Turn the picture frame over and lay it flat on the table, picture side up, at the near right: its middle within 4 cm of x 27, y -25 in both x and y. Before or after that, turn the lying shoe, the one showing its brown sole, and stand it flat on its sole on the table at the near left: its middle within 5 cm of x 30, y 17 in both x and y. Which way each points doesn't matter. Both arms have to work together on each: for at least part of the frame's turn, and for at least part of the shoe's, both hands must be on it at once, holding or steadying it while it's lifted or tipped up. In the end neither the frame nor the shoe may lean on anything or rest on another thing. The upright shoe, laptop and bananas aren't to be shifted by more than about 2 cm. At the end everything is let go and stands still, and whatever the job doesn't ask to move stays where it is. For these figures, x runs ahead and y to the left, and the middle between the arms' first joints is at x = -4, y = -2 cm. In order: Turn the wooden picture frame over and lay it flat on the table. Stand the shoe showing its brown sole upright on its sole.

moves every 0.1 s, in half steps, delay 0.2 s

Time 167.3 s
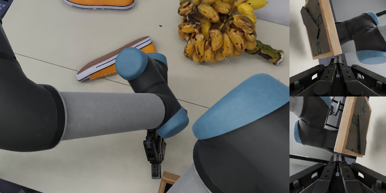C565 R553703276443522421487592536001 L506704290502522402469407479001

R496498499 L510496498
R494498500 L510498498
R494498500 L510496498
R494498501 L510496498
R494498501 L510496498
R494498501 L510496498
R495502505 L511500501
R499506511 L512504507
R501514522 L517512518
R501520531 L519518526
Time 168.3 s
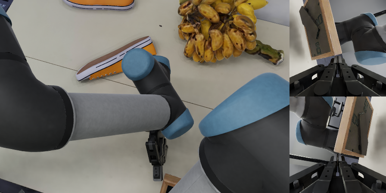C565 R554704275443521421486593534001 L507705290501520402469407480001

R504526542 L522524538
R506528550 L521526544
R506524550508502500499 L524524546507498496499
R505520546514502497499 L522520540515498494499
R503514538527502493499 L521514534528498489499
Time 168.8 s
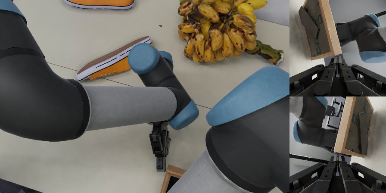C565 R556710284443522421487593535001 L510710298501521402468407480001

R501512537535502491499 L518510532536500487499
R500512533543502489499 L517508529542500485499
R500512531543500489499 L517508525542498485499
R499514529544500487499 L516510523543498483499
R499516529545500489499 L516512523543500483499
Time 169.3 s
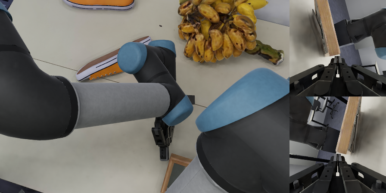C565 R559714291446546430494581558001 L512715306504546411462419456001

R501522529547502488499 L518516524545500482499
R501524529547502488499 L518518522545500482499
R501528527545502489499 L517522520543500483499
R501530527539500490499 L517524518540500486499
R500532523529500493499 L516526515530500488499
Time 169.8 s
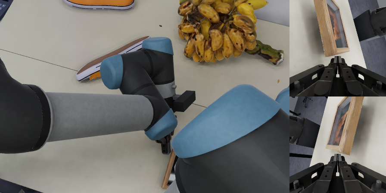C565 R560720297453573451501556583001 L514721312511573433454444431001

R499532519523500494499 L516524513522500490499
R497524513514502499499 L512516507511502493499
R496518509506502500499 L511512503505500495499
R499510504 L508506500
R500508502 L504504501
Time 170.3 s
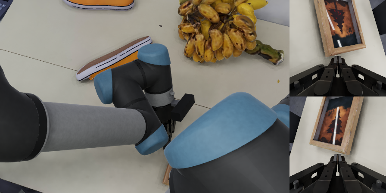C565 R561727301456582464503542591001 L515728316515582445451458423001

R504502499 L500498500
R508500500 L494498500
R510498500 L494498500
R510500500 L494496501
R506498499 L498494500
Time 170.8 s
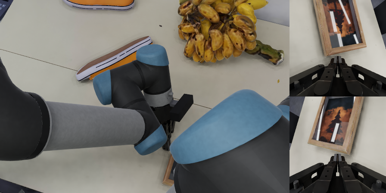C565 R562728301456582464503542591001 L514729316516582445451458423001

R506498499 L500494500
R504498499 L500496498
R504498501 L500496500
R504498501 L500496498
L502496500
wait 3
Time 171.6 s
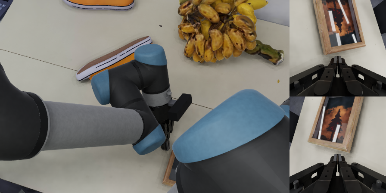C565 R563728301456582464503542591001 L514728316517582445451459423001

hold
R502488500 L498488500
R504476499 L498476500
R506446499 L494446501
R506426500 L492424502
R491414515499510496540 L477410506496494501540
R476420527497522495540 L465412509494486500540
R441440554493544487540 L440430515487472499540
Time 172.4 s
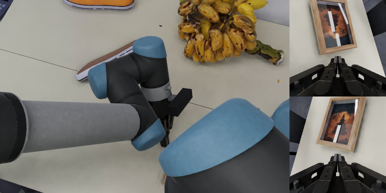C565 R563716301455582464504542590004 L512716316517582445452458423002

R419460572492556484540 L425444515483462496540
R393476593488570478540 L407460517479452497540
R386484597486574479540 L403464518476450496540
R379488601486578479531 L398470521477448498532
R380488598486578479518 L400470521475448498520
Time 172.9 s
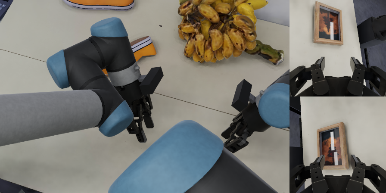C565 R545707317453586478548545575067 L495703319535573442474448419065

R380488598486576479506 L400470519477448498507
R380488598486576479500 L400470519476448496500
R383488593487574481500 L402470519476450496500
R389490590487572481500 L406472519477452498500
R389492590487572481500 L406470519477452498500
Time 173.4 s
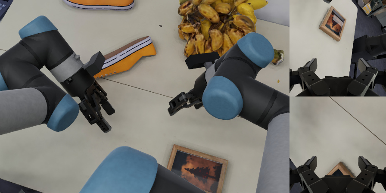C565 R519704340461592496588539527085 L472696324560561448505433426085

R384492595486574479500 L402470520477448498500
R382494596486576479500 L400470519477448498500
R384498595486576479500 L400472519477448498500
R391510591487574481500 L404474520479452497500
R394518588487570481500 L406474519479452497500
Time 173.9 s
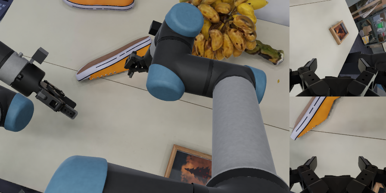C565 R494702361477597505592523468085 L451689328578552466529421446085

R399532583487566481500 L410476519479454497500
R399538581487566481500 L409478517479454497500
R408540570490560484500 L419482516481460497500
R417536564490554486500 L427484514483464498500
R441528544493538489500 L449490509487474499500
